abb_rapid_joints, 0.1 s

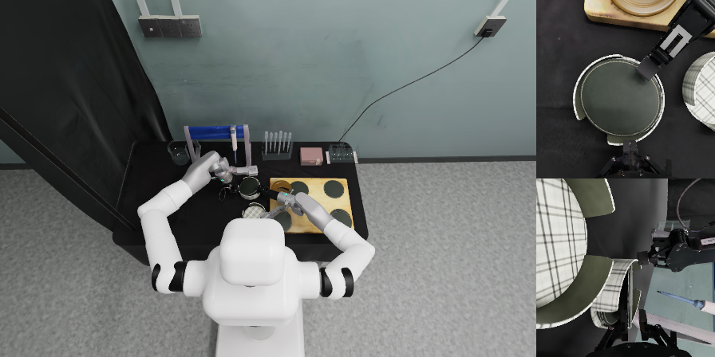R joints 37 35 -63 -79 -47 -17 6, 495 8 59, 47 79 -39, 20 34 92, 15. L joints -70 29 83 -68 -15 42 -58, 499 114 43, 6 -27 -96, -98 -21 0, 0. Camera -153 -29 1329, 49 -1 -87, 2 -100 2
T_ROB_R: MoveAbsJ [37.2,35.2,-63.4,-79.5,-46.5,-17.0,5.9], vmax, fine, tool0;
T_ROB_R: g_MoveTo 14.8;
T_ROB_L: MoveAbsJ [-69.6,28.8,83.0,-67.6,-15.0,42.1,-57.9], vmax, fine, tool0;
T_ROB_L: g_MoveTo 0.0;

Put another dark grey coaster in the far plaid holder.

T_ROB_R: MoveAbsJ [35.0,43.2,-61.4,-89.9,-42.2,-14.6,10.2], vmax, fine, tool0;
T_ROB_R: g_MoveTo 14.7;
T_ROB_L: MoveAbsJ [-69.4,28.7,83.2,-67.3,-14.8,42.0,-57.7], vmax, fine, tool0;
